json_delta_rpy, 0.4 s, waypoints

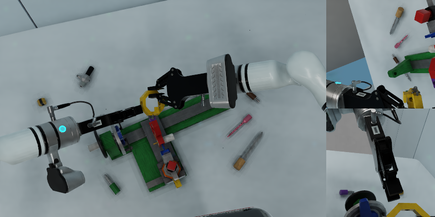R 389 -4 203, 24 85 -46, 97 -18 17, 9. L 354 51 214, 19 -87 -46, 26 50 -83, 25. Camera 112 49 1063, 26 -7 -96, -26 -97 0

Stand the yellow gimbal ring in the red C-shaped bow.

{"right": {"rotation": {"roll": 0.0, "pitch": 0.0, "yaw": -0.1}, "grip": 0.00}, "left": {"position": {"x": 1.8, "y": -25.2, "z": -12.8}, "rotation": {"roll": 0.1, "pitch": -0.2, "yaw": -0.2}, "grip": 0.41}}
